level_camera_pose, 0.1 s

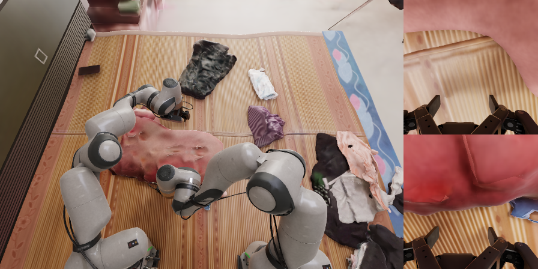R -142 1121 179, -5 99 -10, 95 1 -32, 89. L -130 1106 646, 1 100 2, -97 0 23, 89. Camera 1134, 1 90 44, 100 -2 0
R465780295495599490595501468089 L468777411501600502403500523089

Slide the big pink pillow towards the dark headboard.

R470780300499600492599500484089 L457778411500600500401500513089
